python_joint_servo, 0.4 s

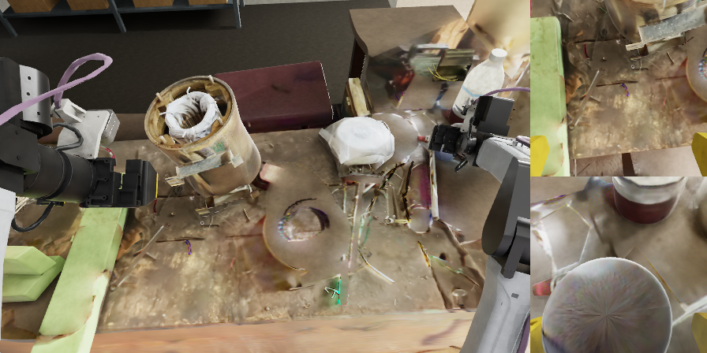R joints -18 134 99 -8 0 0, 585 -418 66, 71 -22 -67, -30 -95 0, 87. L joints 12 76 99 -84 7 10, 273 267 317, 48 -3 -87, -1 -100 3, 94. Camera -3 4 706, 60 8 -80, 4 -100 -6
right.servo_j([-0.309, 2.331, 1.730, -0.138, -0.006, -0.003])
right.gripper.move(0.087)
left.servo_j([0.204, 1.332, 1.719, -1.465, 0.124, 0.176])
left.gripper.move(0.094)

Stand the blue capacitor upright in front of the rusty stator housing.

right.servo_j([-0.303, 2.358, 1.761, -0.123, -0.022, -0.015])
right.gripper.move(0.026)
